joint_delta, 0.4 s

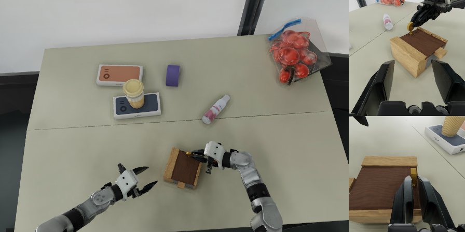R joints -56 -43 50 38 48 -3 55, 366 -47 91, 25 91 -33, 97 -26 1, 7. L joints -66 86 -104 -16 -70 -33 -11, 286 91 113, 53 -79 -30, -83 -56 -1, 49. Camera 48 -8 1058, 43 3 -90, 3 -100 -2

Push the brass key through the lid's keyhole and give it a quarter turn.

R549451492360524558370493 L500500500500500500500501
